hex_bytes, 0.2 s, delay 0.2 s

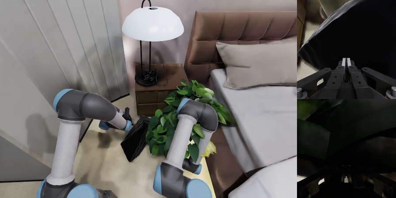R 37 1121 569, -76 47 44, 54 10 83, 1. L -132 1040 672, 59 81 1, 0 1 -100, 1. Camera 1187, 0 73 68, 100 0 0

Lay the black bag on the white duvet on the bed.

81F80381B800800800FEE80781A837800800800FF4
